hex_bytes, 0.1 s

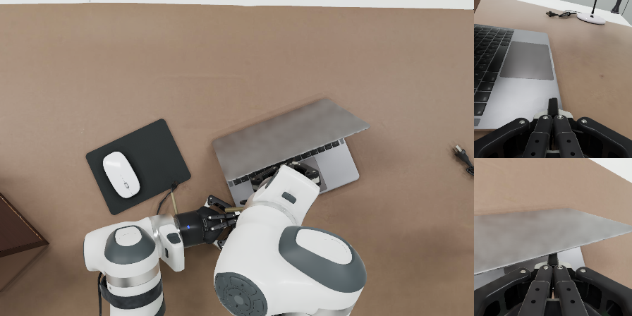R 117 703 65, 31 79 53, 90 -42 9, 0. L 32 855 -45, 92 35 19, 25 -16 -95, 0. Camera 879, 1 99 11, 100 -1 0

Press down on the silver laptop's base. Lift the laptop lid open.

8258017FF8007F87FDFFD80B8057FE7FF804865FFD
